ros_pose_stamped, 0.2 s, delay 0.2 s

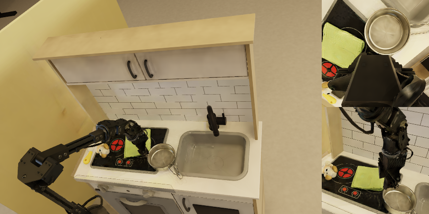R 254 -85 155, 13 0 -99, -73 -68 -9, 30. Camera -198 -502 916, 59 38 -71, 24 -93 -29
pose: {position: {x: 0.2538, y: -0.0849, z: 0.1551}, orientation: {x: -0.914, y: 0.401, z: -0.062, w: 0.025}}
gripper: {position: 0.0300}

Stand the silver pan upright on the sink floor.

pose: {position: {x: 0.2376, y: -0.1092, z: 0.1393}, orientation: {x: -0.845, y: 0.533, z: -0.023, w: 0.021}}
gripper: {position: 0.0304}
